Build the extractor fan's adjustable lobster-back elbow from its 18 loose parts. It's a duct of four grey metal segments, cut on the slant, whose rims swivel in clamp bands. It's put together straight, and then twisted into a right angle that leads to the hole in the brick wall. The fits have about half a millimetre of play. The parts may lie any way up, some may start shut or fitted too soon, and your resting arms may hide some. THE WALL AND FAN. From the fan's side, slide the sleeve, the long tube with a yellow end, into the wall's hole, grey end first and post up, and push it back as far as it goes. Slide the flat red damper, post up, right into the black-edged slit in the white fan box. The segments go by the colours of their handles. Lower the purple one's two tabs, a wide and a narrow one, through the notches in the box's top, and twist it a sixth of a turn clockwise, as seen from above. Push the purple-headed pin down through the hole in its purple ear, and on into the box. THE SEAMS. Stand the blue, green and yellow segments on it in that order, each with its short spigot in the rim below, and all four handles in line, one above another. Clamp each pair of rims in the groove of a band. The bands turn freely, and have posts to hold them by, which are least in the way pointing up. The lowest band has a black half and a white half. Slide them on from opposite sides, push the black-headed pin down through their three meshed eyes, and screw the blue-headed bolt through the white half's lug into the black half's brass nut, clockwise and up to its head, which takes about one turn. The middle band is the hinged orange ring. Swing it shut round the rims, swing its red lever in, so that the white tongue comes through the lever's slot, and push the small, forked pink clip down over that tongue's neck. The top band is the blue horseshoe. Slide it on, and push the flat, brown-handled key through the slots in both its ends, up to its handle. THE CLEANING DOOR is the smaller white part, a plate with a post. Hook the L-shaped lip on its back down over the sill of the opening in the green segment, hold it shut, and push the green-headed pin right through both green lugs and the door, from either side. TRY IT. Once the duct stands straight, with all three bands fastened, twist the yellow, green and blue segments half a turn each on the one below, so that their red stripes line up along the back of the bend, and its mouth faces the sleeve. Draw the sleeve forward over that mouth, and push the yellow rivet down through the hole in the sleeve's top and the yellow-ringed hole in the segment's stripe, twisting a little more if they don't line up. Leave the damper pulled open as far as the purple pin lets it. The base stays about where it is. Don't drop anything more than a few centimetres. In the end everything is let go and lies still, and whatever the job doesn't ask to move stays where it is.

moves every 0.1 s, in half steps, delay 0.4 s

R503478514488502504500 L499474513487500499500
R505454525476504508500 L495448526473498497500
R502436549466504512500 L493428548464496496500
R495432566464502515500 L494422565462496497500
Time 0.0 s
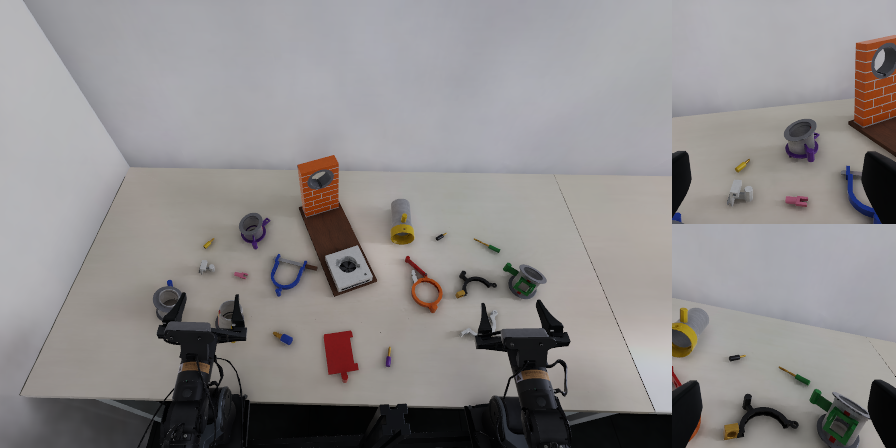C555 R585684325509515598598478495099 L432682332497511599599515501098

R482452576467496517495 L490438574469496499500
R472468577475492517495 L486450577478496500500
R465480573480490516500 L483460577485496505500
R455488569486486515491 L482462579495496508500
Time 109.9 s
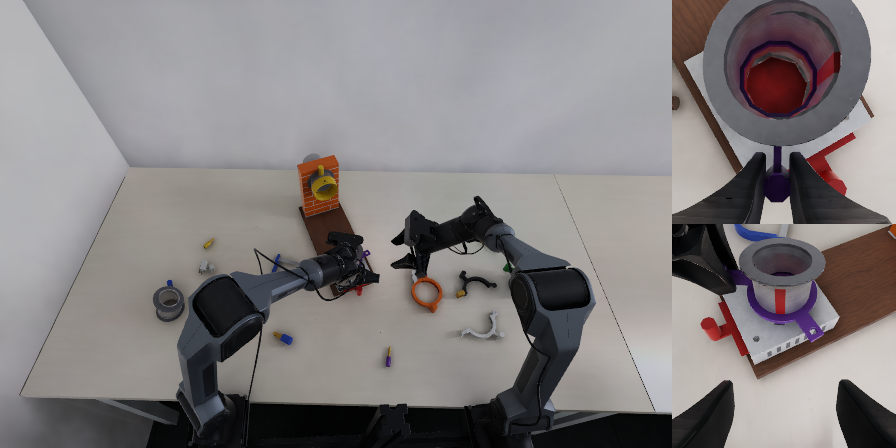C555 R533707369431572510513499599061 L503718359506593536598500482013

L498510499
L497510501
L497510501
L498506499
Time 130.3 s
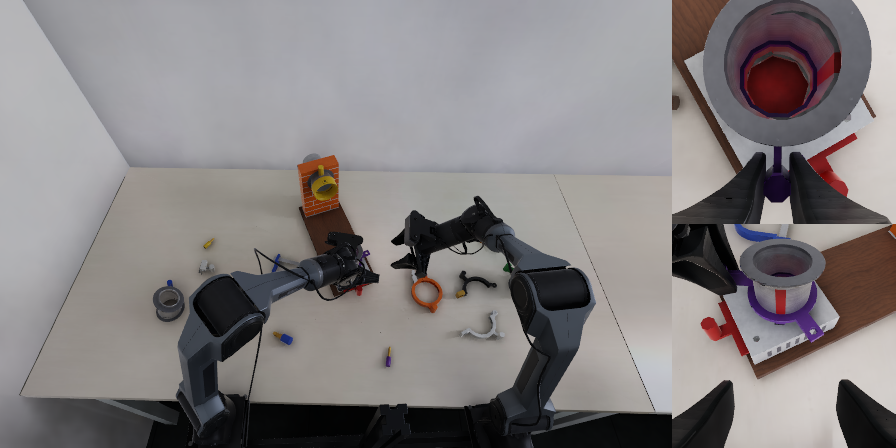C555 R533707369431572510513499599061 L503718360506593535598500482013

L504502498
L503504499
L503504499
L500502500
L497502501
L496502500
L496502500
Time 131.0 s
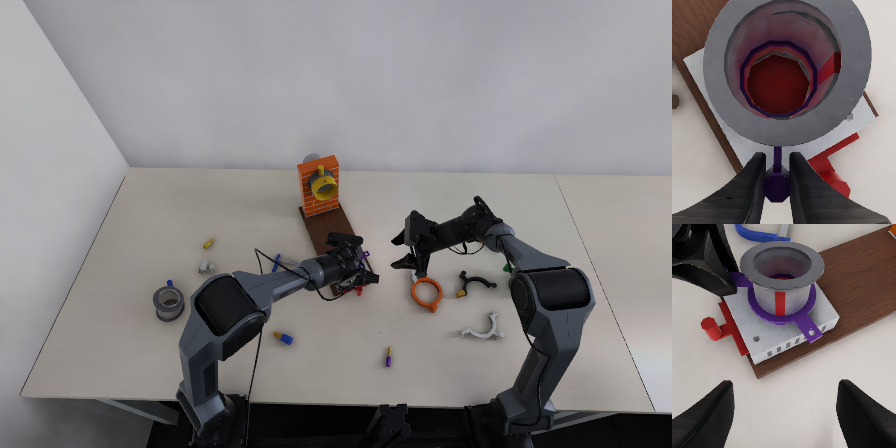C555 R533707369431572510513499599061 L503719359506593535598501482013

L494502498
L492502497
L497504498
L500504496
L502502497
L504502498
L504504498
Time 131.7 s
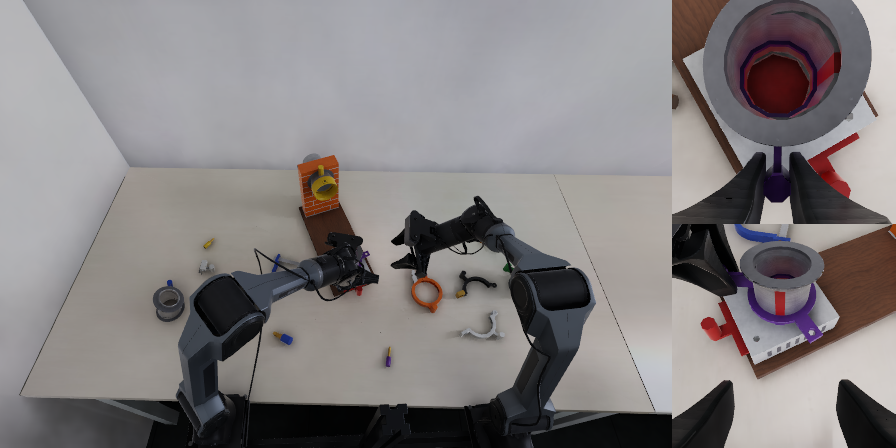C555 R533707369431572510513499599061 L503719359506593535598500482013

L506504499
L503504499
L497504501
L497504501
L497504501
L498504499
L498504499
L498504499
L497504501
L497504501
L498504499
L500504500
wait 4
L498496499
L498490496
L498490496
L497490498
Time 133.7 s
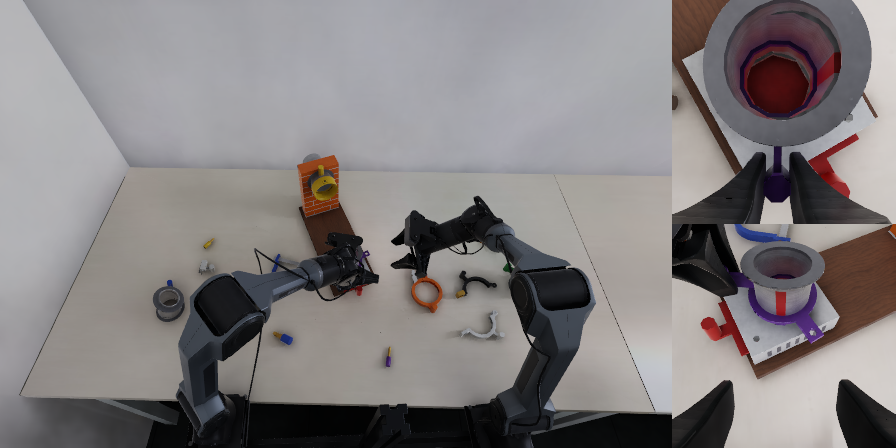C555 R533707369431572510513499599061 L503719360507593536598500482013

L497492498
L498492496
L498490496
L498490496
L497492498
L498492499
L500492500
L502492501
L502494501
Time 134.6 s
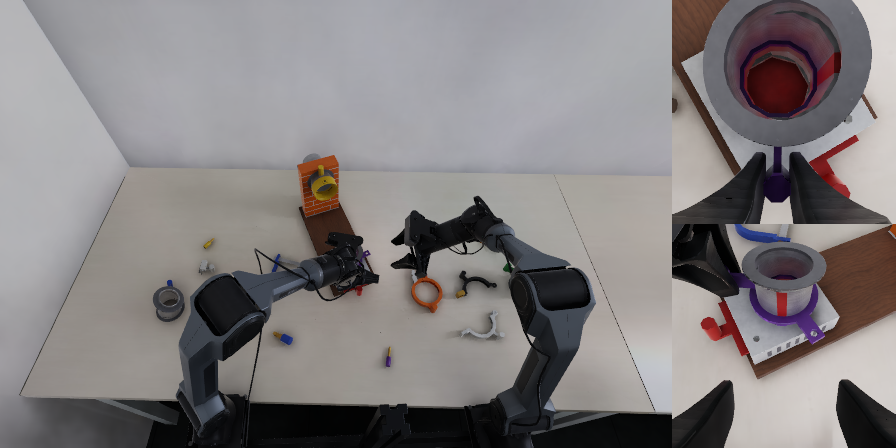C555 R533707369431572510513499599061 L503719360506593536598500481013

L503494502
L503496502
L503496502
L503498502
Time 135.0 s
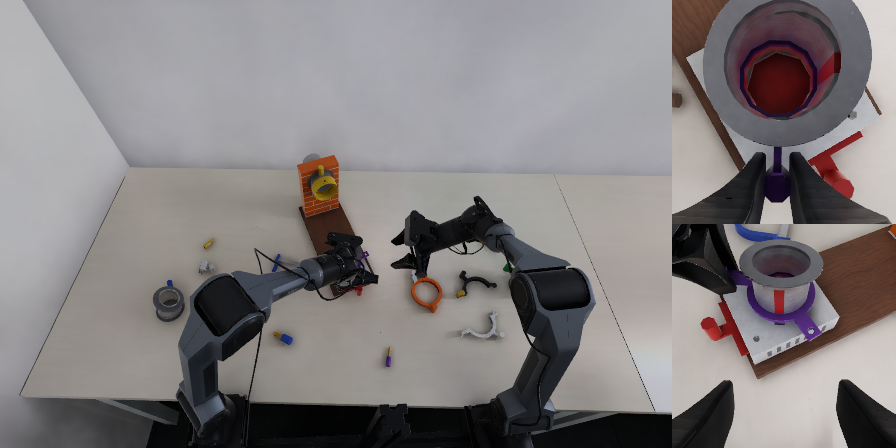C555 R533707369431572510513499599061 L503719359505594535598501482013

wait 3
L502502501500500500490
L501504503
L501506503
L501508503
L500508500
L502508497
L503508495
L503508495
L503508492
L503508492
L502510497
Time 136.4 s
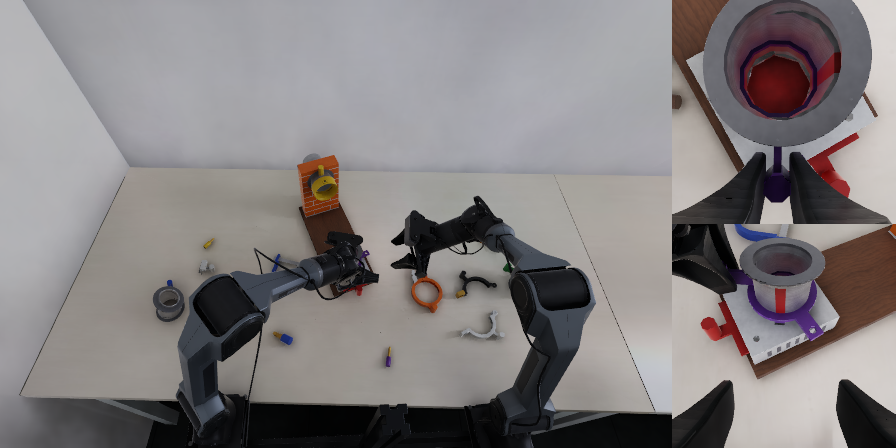C555 R533707369431572510513499599061 L503718360506593535598500483013

L499510502
L500510504
L497510508
L500510504
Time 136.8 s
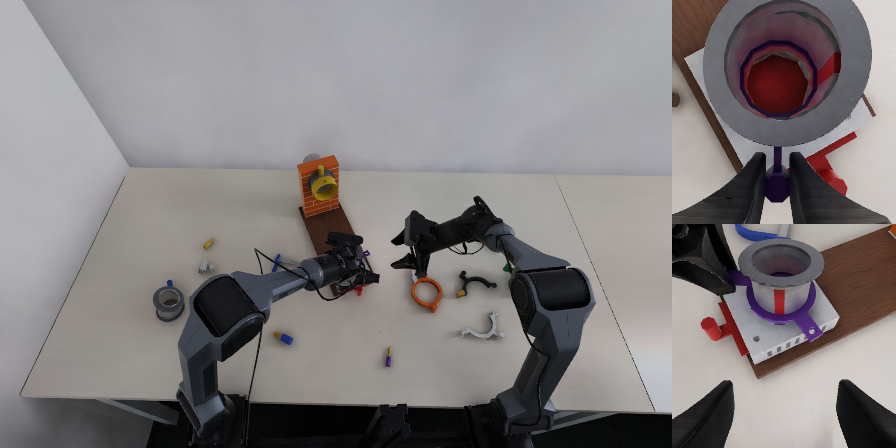C555 R533707369431572510513499599061 L503718359506593535599500483013

L501512498
L501510498
L500510500
L498510499
L498510499
L498510499
L498510499
L498510499
L497508498
L497504498
L497504498
L497504498
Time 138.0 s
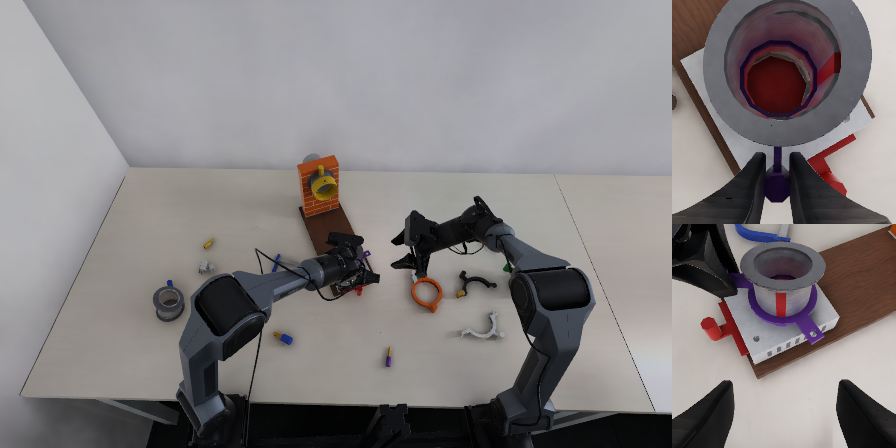C555 R533707369431572510513499599061 L504719360506593535598500482013

L497504498
L497504498
L498504499
L497504498
L497504498
L498504499
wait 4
L498496499
L498488499
L497490498
L498490499
L500488500
L500488500
L500490500
L500490500
L500490500
L500490500
L502490501
L503492502
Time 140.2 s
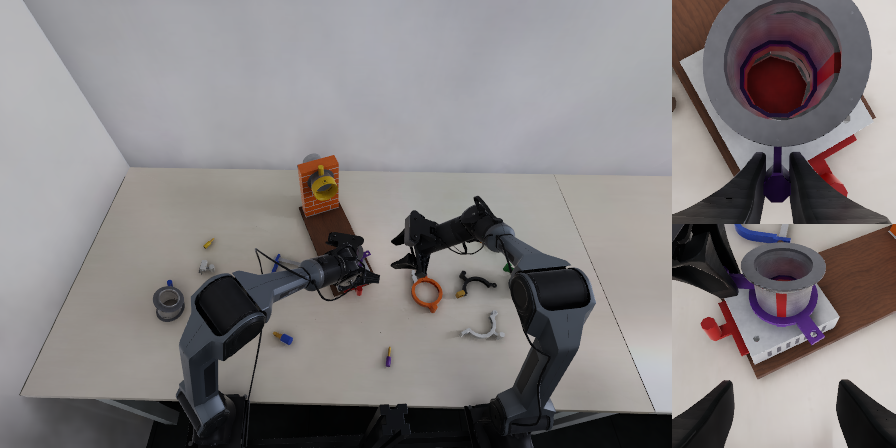C555 R533707369431572510513499599061 L504719360506593535598500482013

L507492504
L507492504
L505492503
L505494503
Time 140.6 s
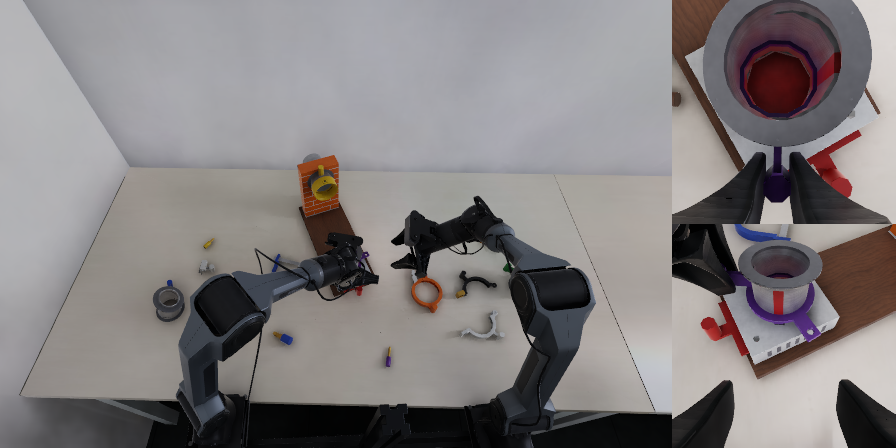C555 R533707369431572510513499599061 L503719359505594535598501482013

L505496503
L505498503
L503498502
hold
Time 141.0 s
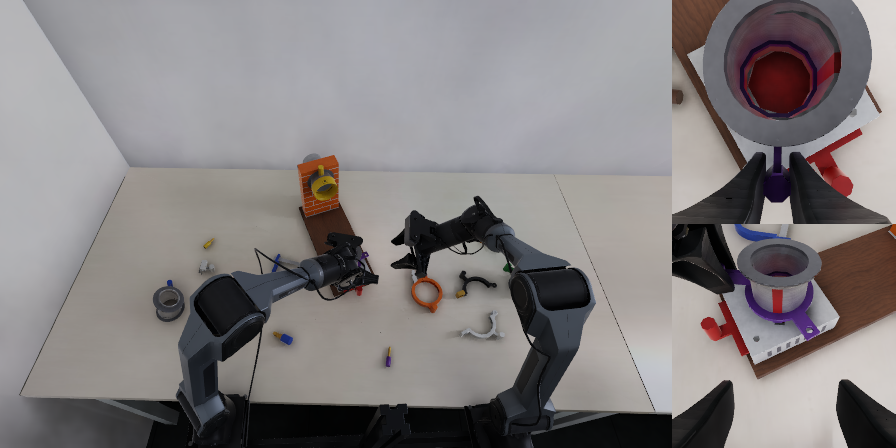C555 R533707369431572510513499599061 L503719359505594534599501483013

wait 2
L502502504
L504506505
L502508504
L501510503
L496510502
L493508503
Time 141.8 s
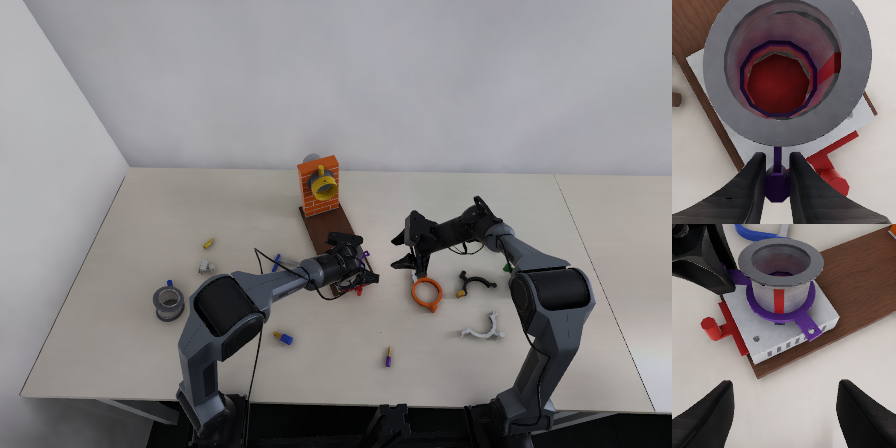C555 R533707369431572510513499599061 L503718359506594535598500483013

L490510501
L491510499
L489510498
L488512497
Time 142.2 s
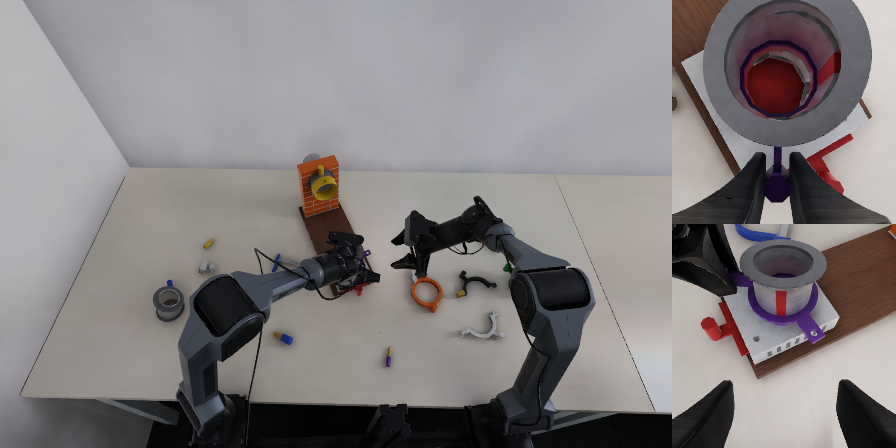C555 R533707369431572510513499599061 L504718360507593535598500482013

L491512496
L495510497
L499510497
L499510497
L500510500
L503510499
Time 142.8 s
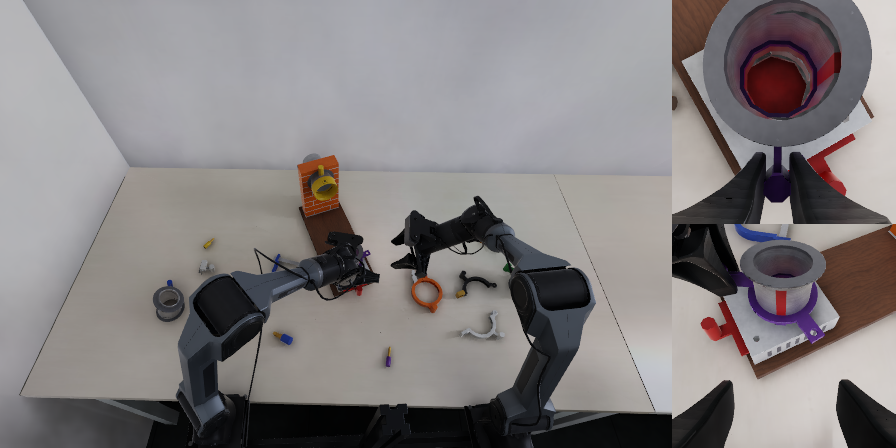C555 R533707369431572510513499599061 L504718360507593535598499482013

L497510501
L493510500
L493510500
L493510500
L494510498
L494510498
L494510498
L494510498
L495510497
L495508497
L497504498
L498504499
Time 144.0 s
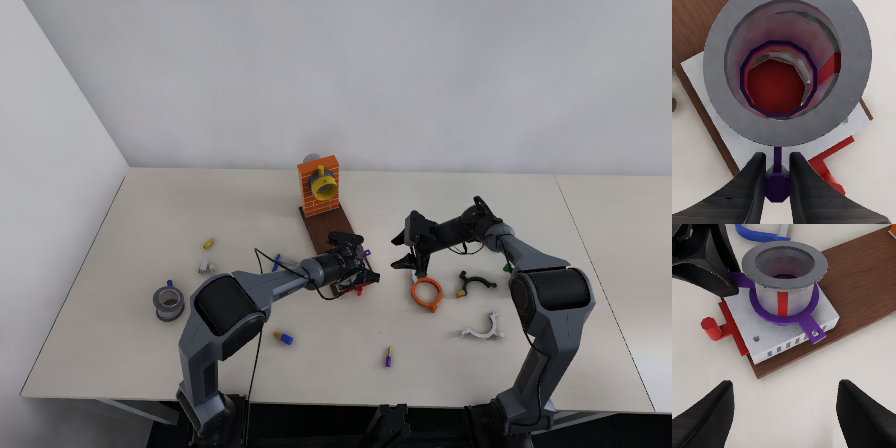C555 R533707369431572510513499599061 L504719360506593535598500482013

L498504499
L498504499
L498504499
L498504499
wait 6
L499496497
L500488496
L500490496
L499490497
L498490499
L498490499
L499490497
L499490497
L501490498
L500490500
L502490501
L504492500
L506492502
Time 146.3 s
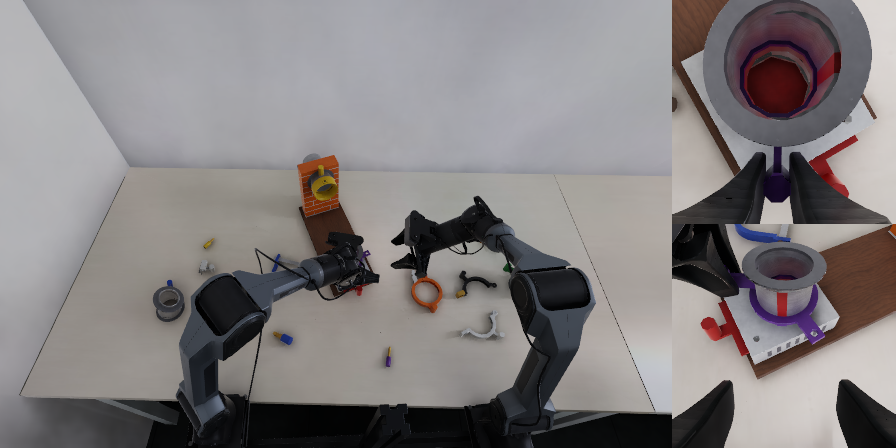C555 R533707369431572510513499599061 L503719360506593535598500482013

L503494502
L505494503
L505496503
L503498502
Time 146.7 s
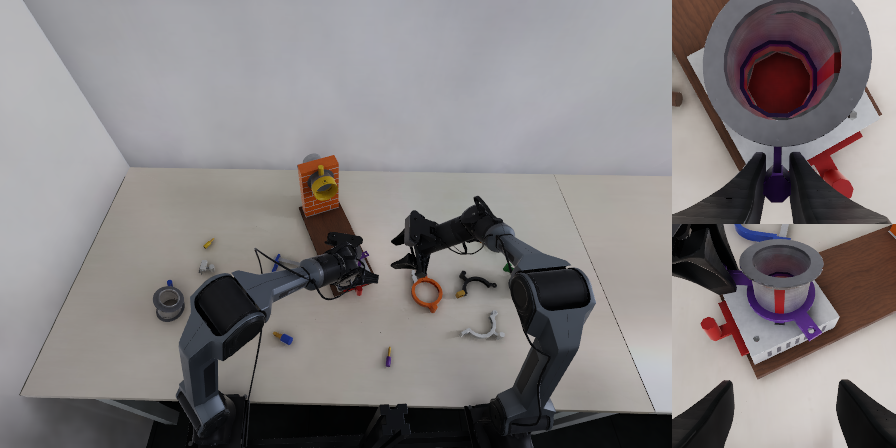C555 R533707369431572510513499599061 L502719359505594534599501483013

hold
hold
hold
L506502499
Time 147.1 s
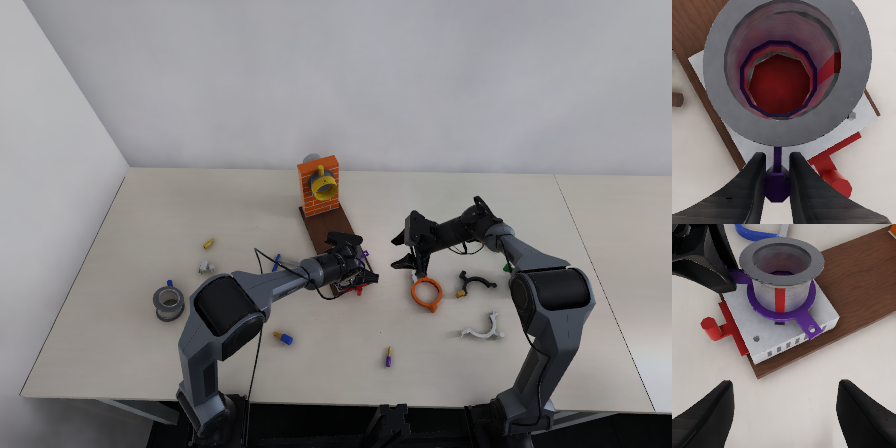C555 R533707369431572510513499599061 L503718359505594535599501483013

L507506497
L506506499
L506508499
L500508500
L496508500
L493508500
L491510499
L489510498
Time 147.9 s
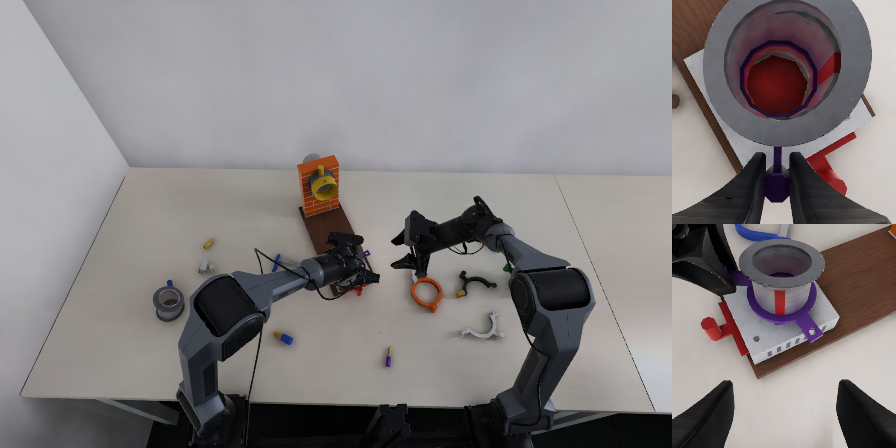C555 R533707369431572510513499599061 L504718359506593535598500483013

L487508499
L491508499
L498508499
L500508500
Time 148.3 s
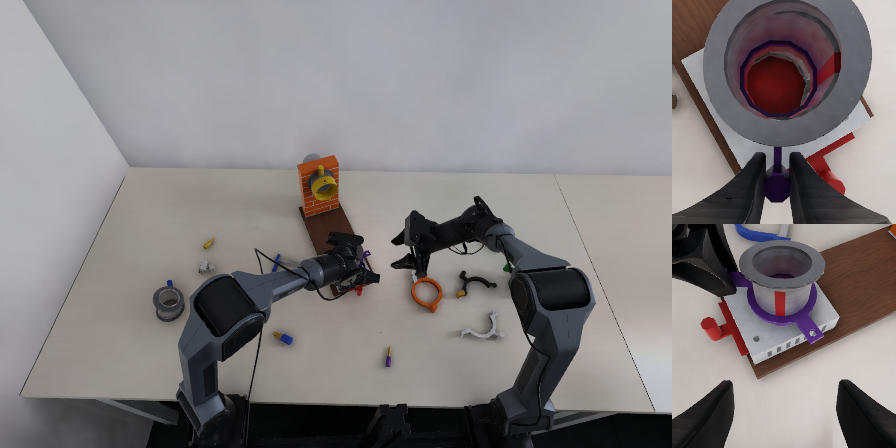C555 R533707369431572510513499599061 L504719359506593535598500482013

L501506503
L503508502
L505508503
L499510502
L493510500
L493510500
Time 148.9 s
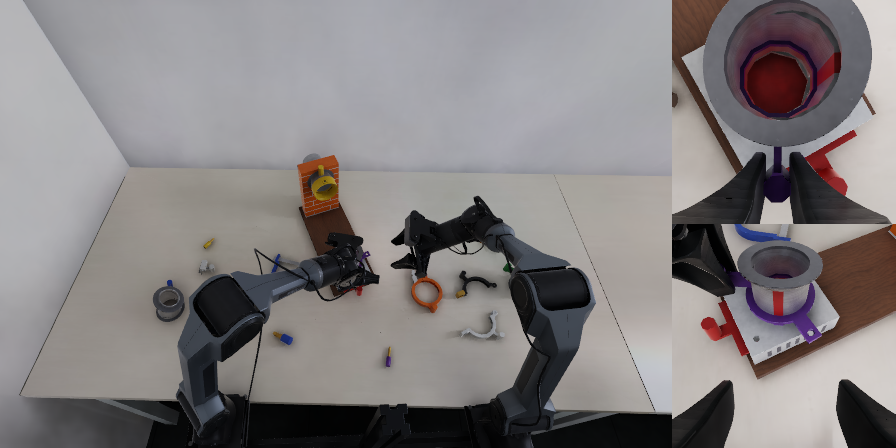C555 R533707369431572510513499599061 L504718359507593535598500482013

L493510500
L493510500
L493510500
L493510500
L493510500
L494508501
L496508500
L498504499
L498504499
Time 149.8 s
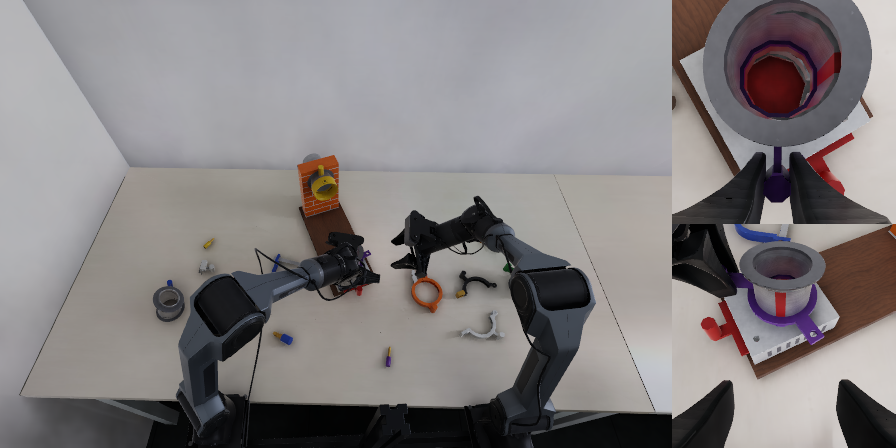C555 R533707369431572509513499599061 L504719359506593535598500482013

L498504499
L498504499
hold
hold
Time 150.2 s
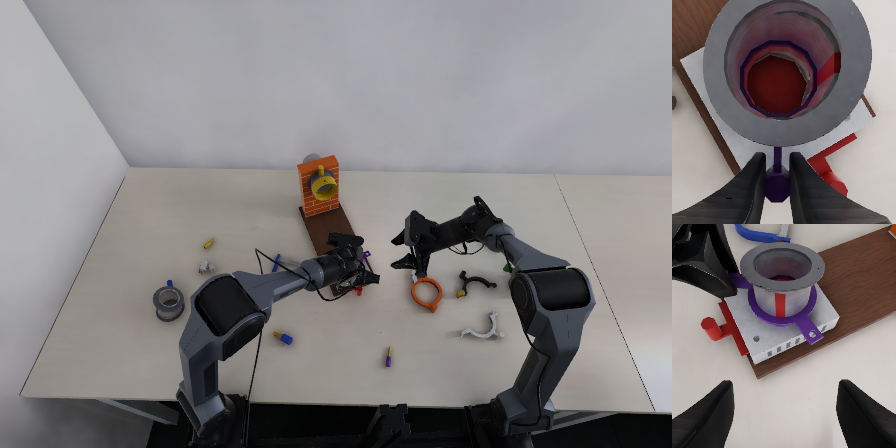C555 R533707369431572509513499599061 L504719359506593535598500482013

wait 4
L497502498
L497500498
L495500497
L495500497
L495500497
L493500496
L493500496
L493502496
L495504497496498502490
L495506497
L497506498
L498504499
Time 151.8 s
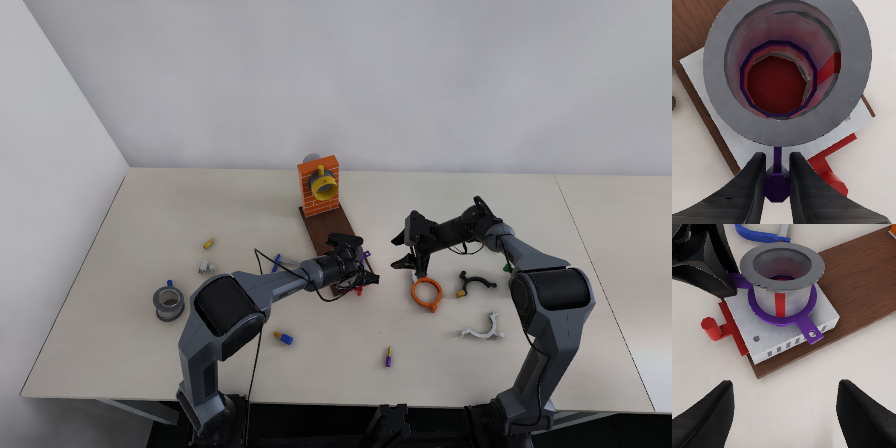C555 R533707369431572509513499599061 L504719359507593536598500482013

L498504499
L498504499
L498504499
L498504499
L498504499
L498504499
L498504499
L498504499
hold
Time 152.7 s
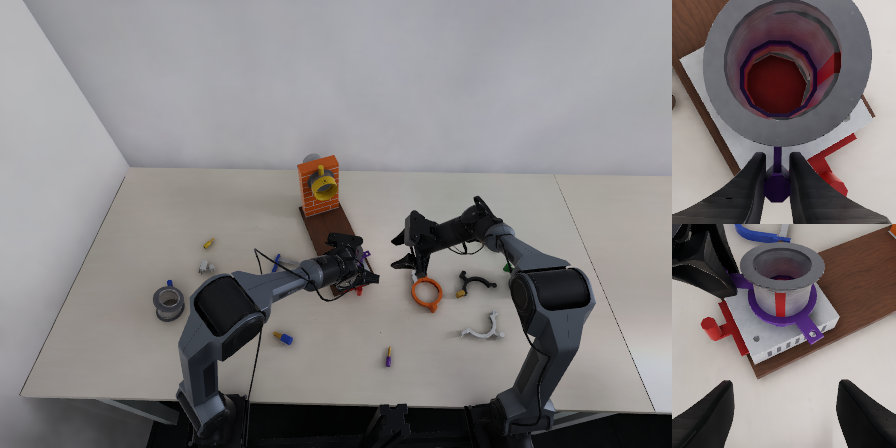C555 R533707369431572509513499599061 L504719359507593535598499482013

hold
L497504501
hold
L497502501
hold
L497502501
L497502501
hold
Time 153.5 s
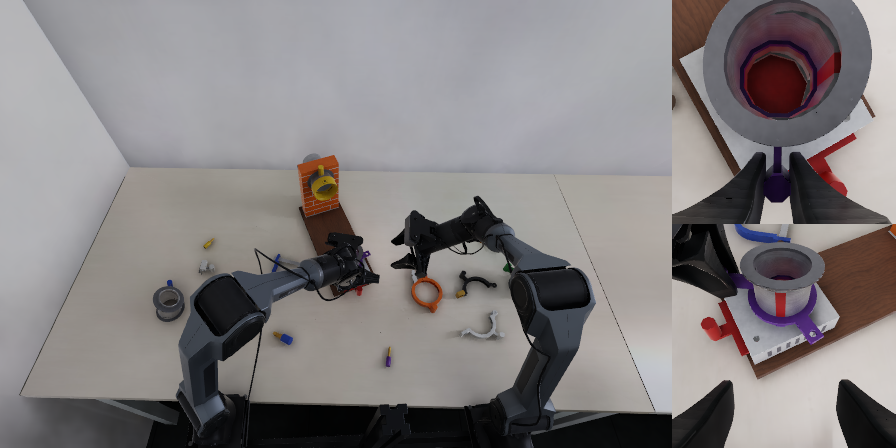C555 R533707369431572509513499599061 L504719359507593535598499482013

L496502500
L496502500
L496502500
L496502500
L496500500
L496502500
L496502500
L496502500
L497500498
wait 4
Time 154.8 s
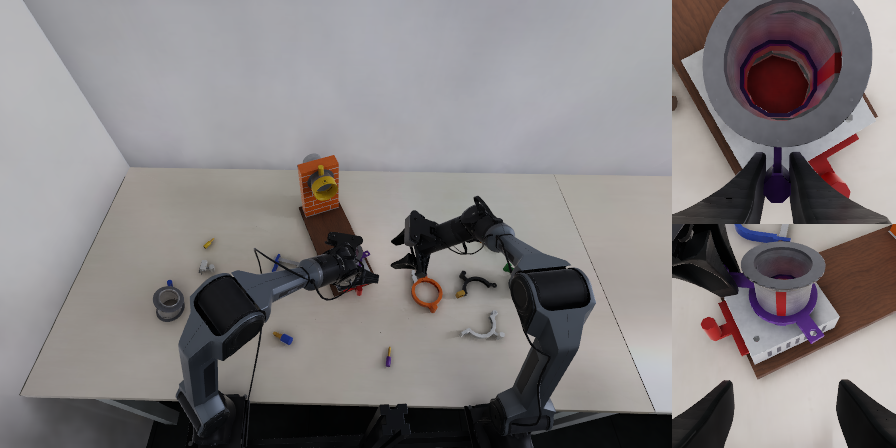C555 R533707369431572509513499599061 L503719360507593535598500482012

hold
L500500496
L502500494
L501500491
L502500489
L502500494
L501498498
L500498500
L502498501
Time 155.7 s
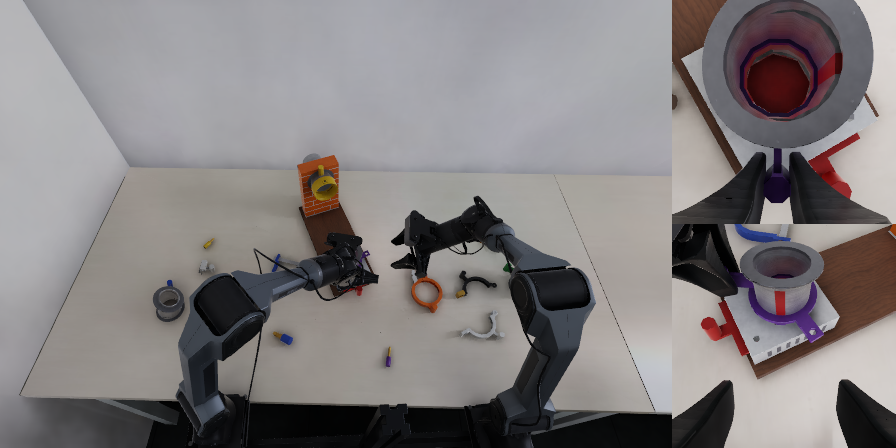C555 R533707369431572509513499599061 L503720359507594535598500482013

L501498498
L503496495
L504496493
L504496493
L503496495
L501496498
L500498500
L499498502
L501496498
L503496495
L503496495
L503496492
L502496494
L501496498
L500496500
L499496502
L500494500
L502494497
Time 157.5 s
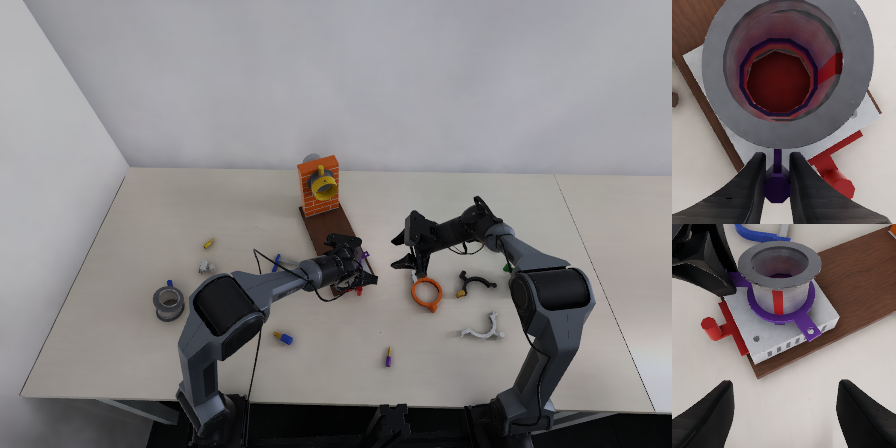C555 R533707369431572509513499599061 L503720359507594535598500482013

L503494495
L503494492
L500494496
L498494499
L499494502
L498494503
L500494500
L500494496
L500494496
L502494497
L500494496
L500494496
L500494496
L500494496
L502494497
L499494497
L498494499
L498496499
L498496499
L502500501497498501490
L507504504494500501490
L504502505494500501490
L503506502
L503512502497500501490
L502514501
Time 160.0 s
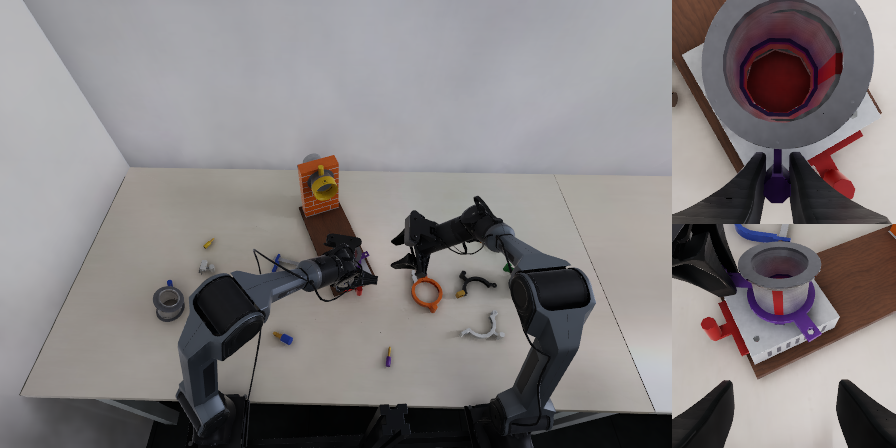C555 R533707369431572509513499599061 L503720359506594534598500482012

L500518500496500502490
L500516500
L502516501
L503514499
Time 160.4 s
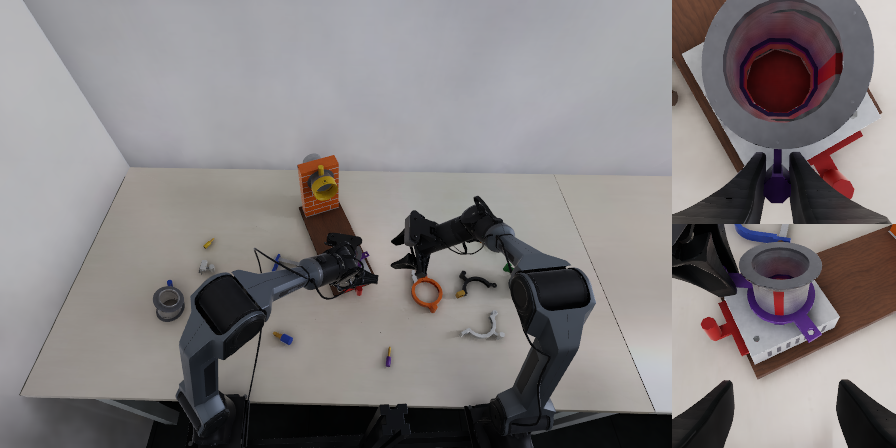C555 R533707369431572509513499599061 L503720359506594533598500483012

L500512500
L500512500
L500512500
L500510500
L500506500
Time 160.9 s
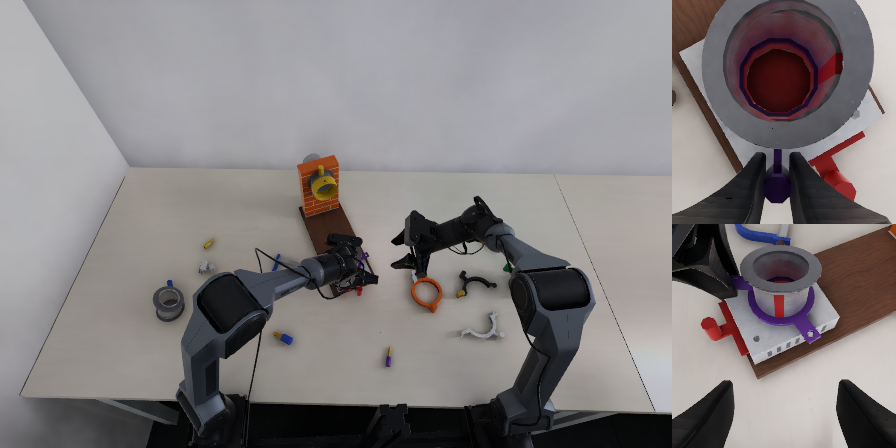C555 R533707369431572509513499599061 L503721359505594533598500483012

L501504498
L500504500
L500504500
L500504500
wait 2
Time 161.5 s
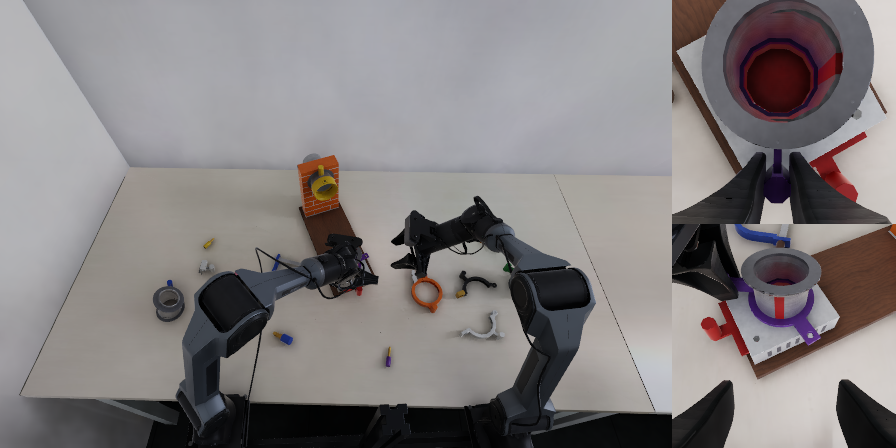C555 R533707369431572509513499599061 L503722359505595532598500483012

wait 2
L498498503501514498490
L494494506501528498490
L489494510503540499490
L488494511504544498490
L487494513506546499490
L487494513507546497490
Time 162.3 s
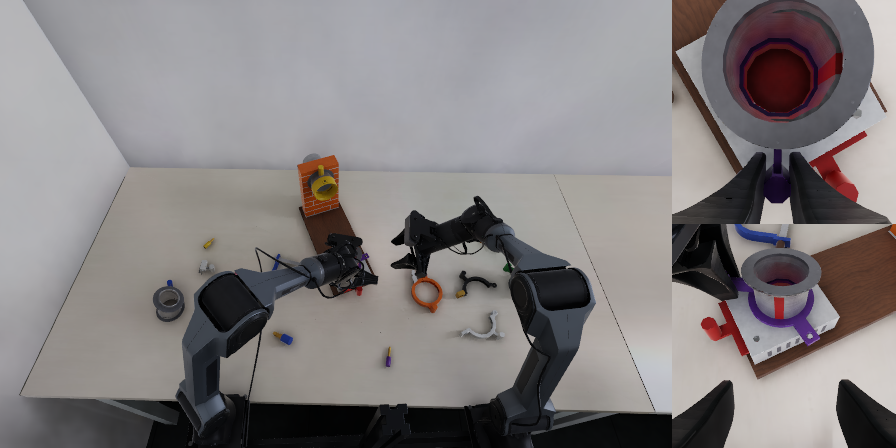C555 R533707369431572509513499599061 L502721359506595531598501478012

L487494516507546497490
L487494516507546497490
L488494518506546499490
L488494518507544500490
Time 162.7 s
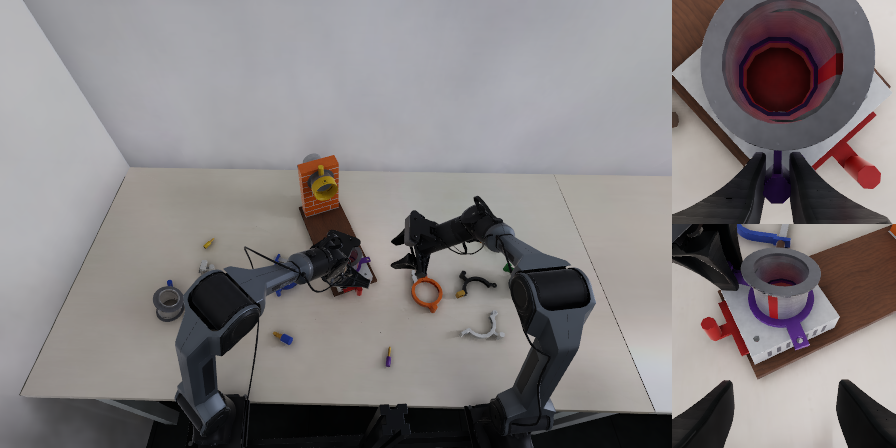C555 R533707369431572509513499599061 L500722360513595527590500456013

L488494518507544500490
L489494521507544500490
L490494522507546500490
L490496522507546500490
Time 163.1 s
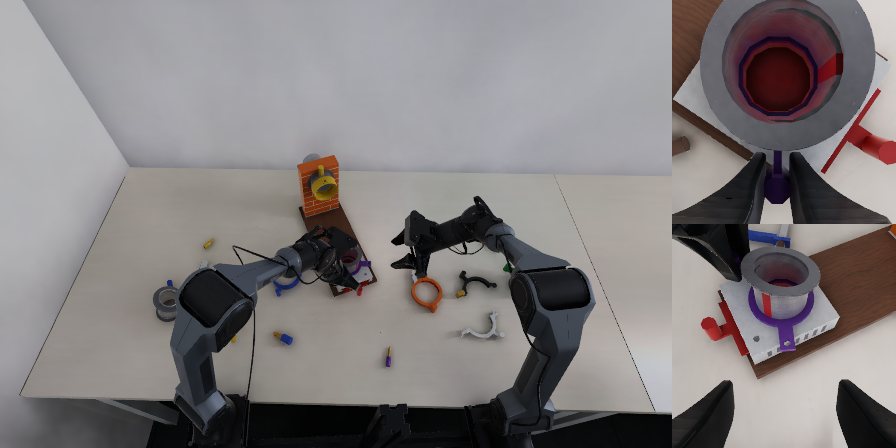C555 R533707369431572509513499599061 L497722362520595522575499434013

L494494517507534500490
L495494518506532502490
L494494520506534502490
L495494518506532502490
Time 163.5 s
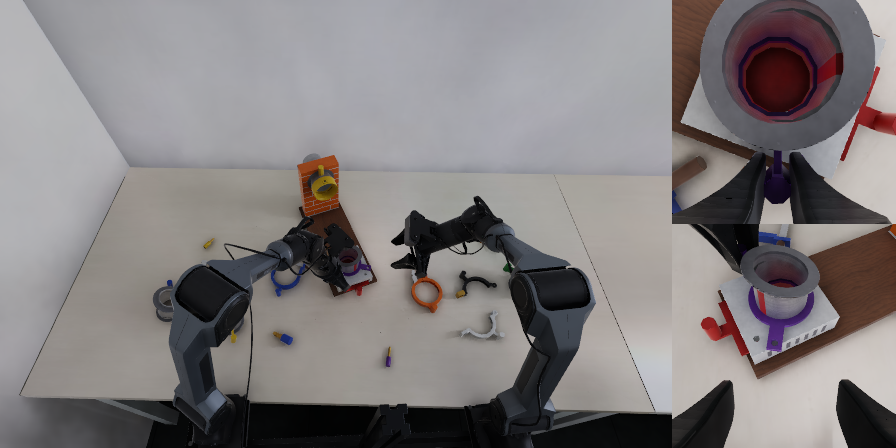C555 R533707369431572509513499599061 L495722364526595518559499419013

L496494521506534502490
L496494521506536502490
L497496519506530502490
L499496513507518500490
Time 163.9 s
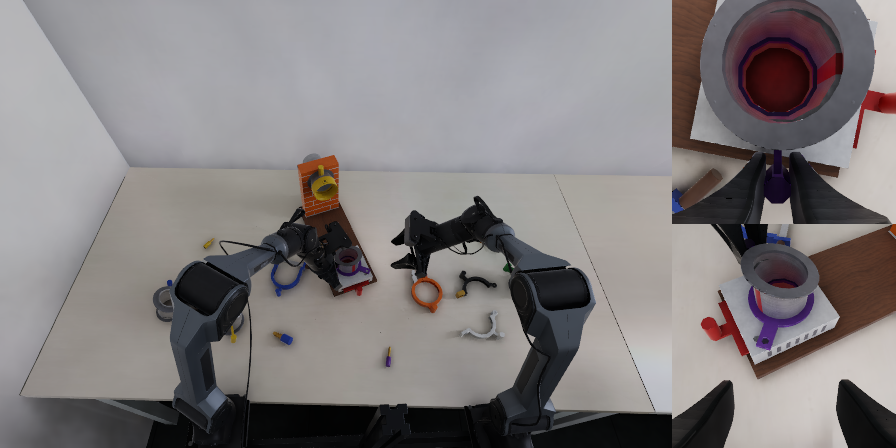C555 R533707369431572509513499599061 L494722366528595513545499411013

L501496510507510500490
L501496510506506502490
L501496510506506502490
L501494510506506502490
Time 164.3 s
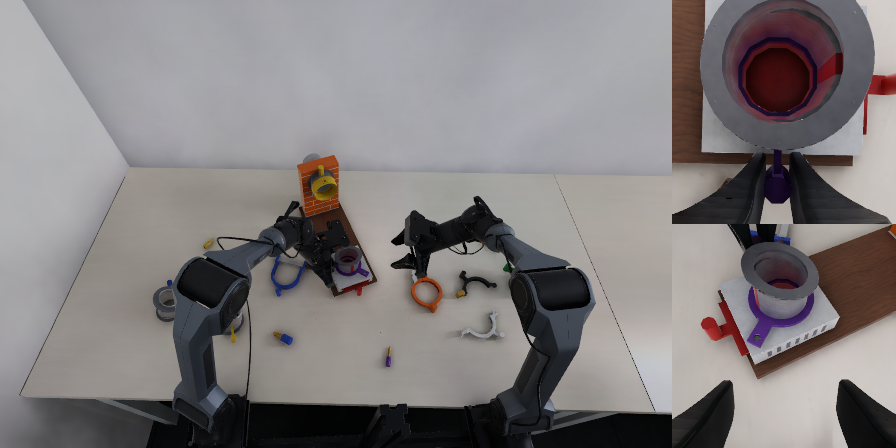C555 R533707369431572509513499599061 L493722367530595510534499406013

L502496508506504502490
L502496508
L499496509
L500496507
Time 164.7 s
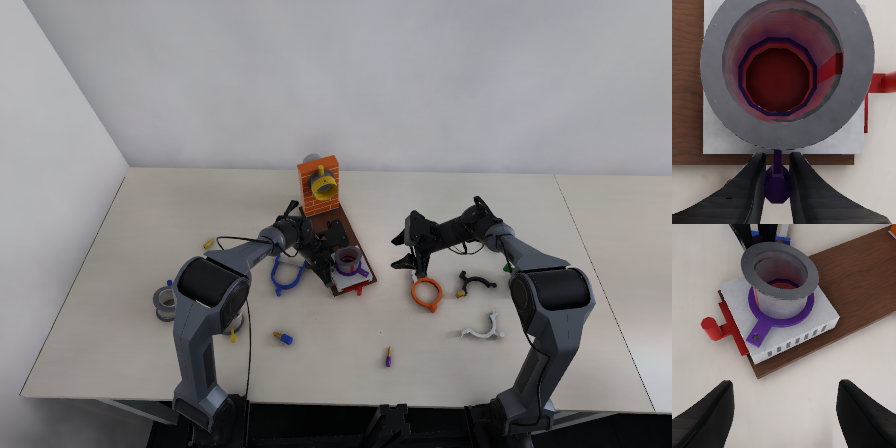C555 R533707369431572509513499599061 L493722367530595510533499406013

L500496507
L501496506
L500496504
L500496504
L500496504
L501498503
L503498499499500502490
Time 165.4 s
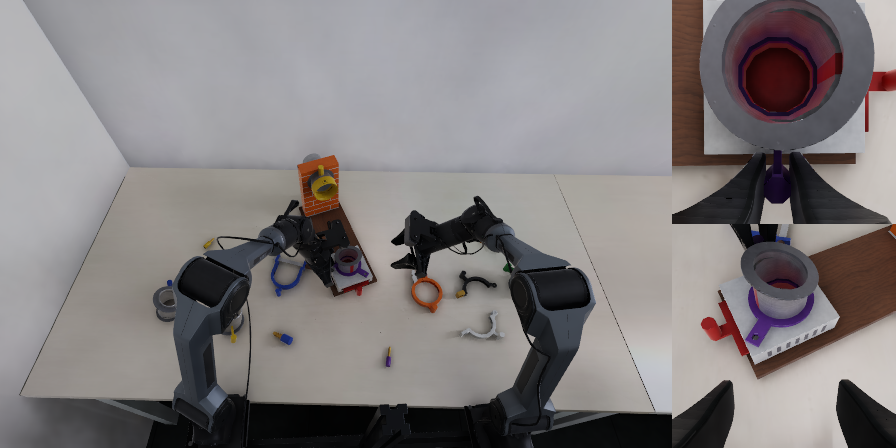C555 R533707369431572509513499599061 L493722367530595510533500405013

L502498501499500502514
L502498501500500500510
L503498499500498500506
L506492502
L507490500
L507490500
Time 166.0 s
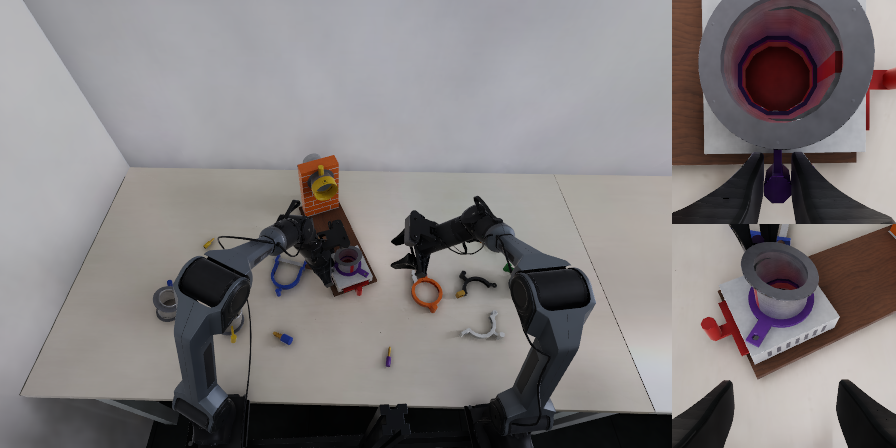C555 R533707369431572509513499599061 L492722367527596509531500405023

L507492500
L507492500
L504492500
L504492500
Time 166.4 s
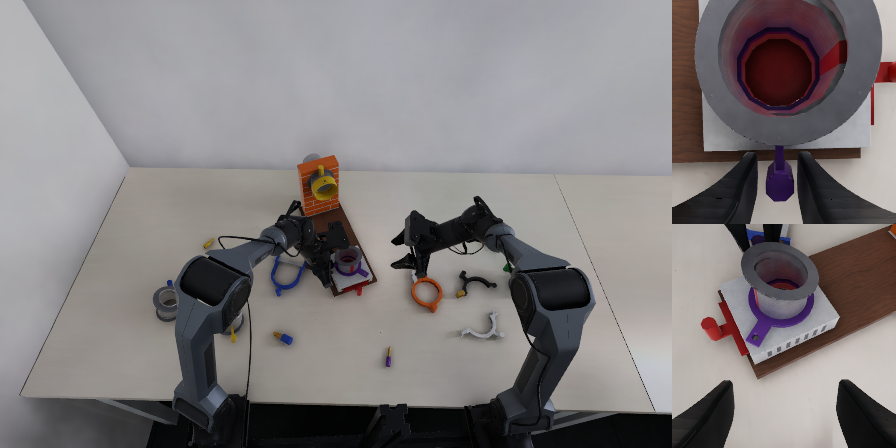C555 R533707369431572509513499599061 L492723367527596509531500405022

L504494500
hold
hold
hold
